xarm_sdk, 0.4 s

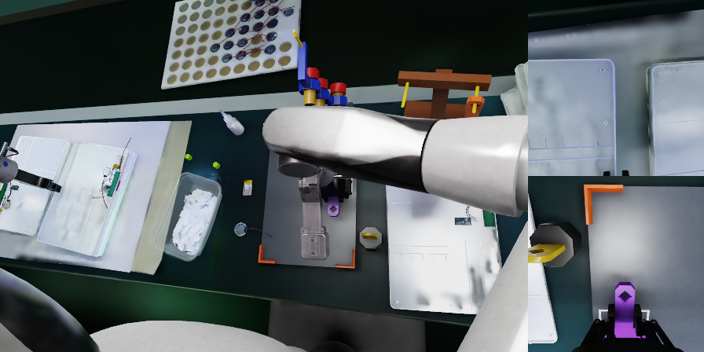R 344 -54 39, -4 0 -100, -3 100 0, 22. L 344 683 67, 2 9 -100, 13 99 10, 14. Camera 145 -199 773, 29 36 -89, 11 -93 -34
right.set_servo_cartesian([343.7, -54.0, 38.6, -179.9, -2.1, -178.3])
right.set_gripper_position(266)
left.set_servo_cartesian([343.9, 683.4, 67.4, 174.5, 0.4, 172.3])
left.set_gripper_position(173)

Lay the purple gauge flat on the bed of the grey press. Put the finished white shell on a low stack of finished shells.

right.set_servo_cartesian([341.9, -52.6, 24.9, -180.2, -2.3, -178.4])
right.set_gripper_position(0)
left.set_servo_cartesian([349.8, 671.2, 93.5, 175.9, 1.8, 174.1])
left.set_gripper_position(0)
